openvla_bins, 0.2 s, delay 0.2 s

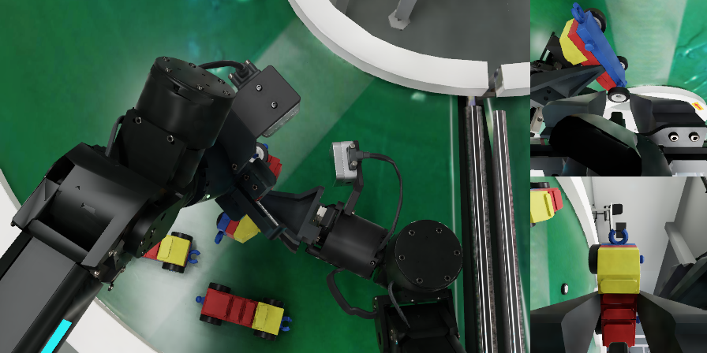R -11 24 628, -90 -42 11, -1 -25 -97, 31. L -13 -21 596, 43 -14 89, -65 -73 19, 27. Camera 750, 0 -24 -97

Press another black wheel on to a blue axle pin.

128 128 128 128 128 128 52 128 130 133 128 128 128 42
